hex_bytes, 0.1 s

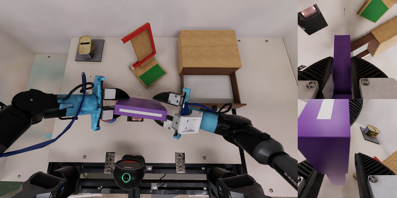R 19 451 106, -88 33 33, 15 -48 87, 42. L -87 449 117, 72 66 22, 15 -46 87, 25. Camera 585, -1 96 28, 100 1 0

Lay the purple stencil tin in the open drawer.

7E780975E8008008008A38018067FE800800800DDF
